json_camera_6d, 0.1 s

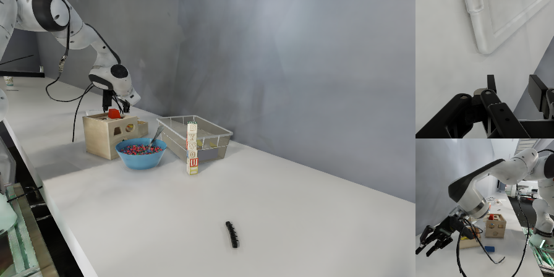R -458 -175 1280, -22 34 91, -13 -94 32, 40. Camera 356, 6 -95 -32
{"arm": {"position": [-0.458, -0.175, 1.280], "rotation": [-0.968, 0.047, -0.248, -0.127, -0.939, 0.319], "gripper": 0.040}}

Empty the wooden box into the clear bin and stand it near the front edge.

{"arm": {"position": [-0.457, -0.180, 1.243], "rotation": [-0.991, 0.065, -0.116, -0.114, -0.869, 0.482], "gripper": 0.040}}
